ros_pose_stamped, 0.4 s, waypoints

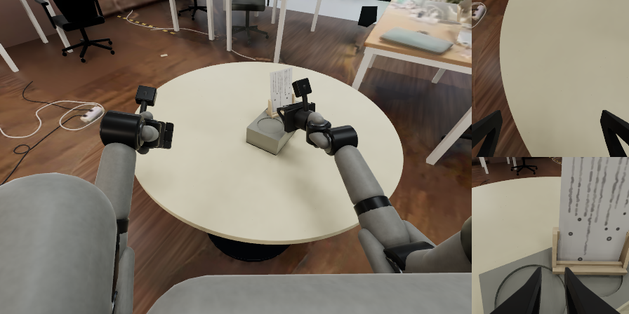R 686 -102 131, 86 44 -28, 46 -89 1, 21. L 568 287 136, 74 14 -65, 0 -98 -20, 89. Base. Camera 66 57 558, 69 -1 -72, -1 -100 1
right_pose: {position: {x: 0.6860, y: -0.1018, z: 0.1311}, orientation: {x: -0.777, y: -0.190, z: -0.584, w: 0.138}}
right_gripper: {position: 0.0206}
left_pose: {position: {x: 0.5675, y: 0.2866, z: 0.1358}, orientation: {x: -0.909, y: 0.039, z: -0.405, w: 0.092}}
left_gripper: {position: 0.0892}
base: {forward: 0.0000, left: 0.0000, turn_left: 0.000}

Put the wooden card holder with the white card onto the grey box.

right_pose: {position: {x: 0.6634, y: -0.1171, z: 0.1481}, orientation: {x: -0.775, y: -0.193, z: -0.588, w: 0.133}}
right_gripper: {position: 0.0211}
left_pose: {position: {x: 0.5676, y: 0.2866, z: 0.1360}, orientation: {x: -0.908, y: 0.040, z: -0.406, w: 0.092}}
left_gripper: {position: 0.0891}
base: {forward: 0.0000, left: 0.0000, turn_left: -0.001}
